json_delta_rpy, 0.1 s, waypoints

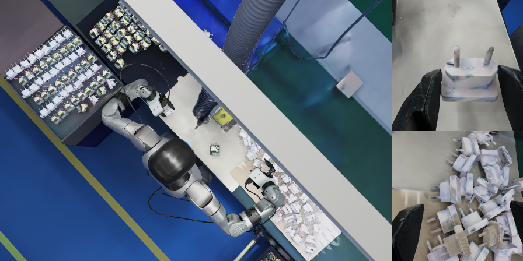R 243 -240 128, 31 64 -71, 93 -4 37, 71. L 134 192 53, 9 -78 -62, -94 14 -32, 43. Camera 74 -35 1514, 6 6 -100, 72 -69 0

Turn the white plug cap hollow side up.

{"right": {"position": {"x": -3.0, "y": 24.3, "z": -8.1}, "rotation": {"roll": -5.7, "pitch": -3.0, "yaw": 14.6}, "grip": 0.85}, "left": {"position": {"x": -1.3, "y": -0.4, "z": 6.4}, "rotation": {"roll": 6.1, "pitch": -5.5, "yaw": -8.4}, "grip": 0.39}}
